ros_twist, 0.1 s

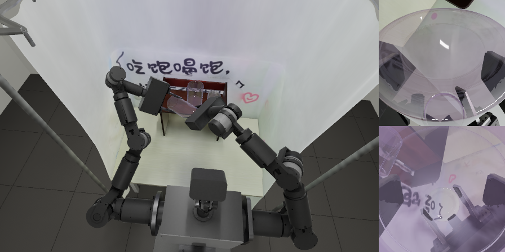R 405 72 545, 49 46 -74, -78 60 -14, 68. L 468 152 523, 12 -84 -53, 63 -34 70, 65. Camera -183 49 1310, 56 3 -83, 9 -100 2

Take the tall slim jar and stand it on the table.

right_twist: {linear: {x: 0.000, y: 0.000, z: 0.000}, angular: {x: 0.00, y: 0.00, z: 0.00}}
right_gripper: {position: 0.060}
left_twist: {linear: {x: 0.000, y: 0.000, z: 0.000}, angular: {x: 0.00, y: 0.00, z: 0.00}}
left_gripper: {position: 0.086}
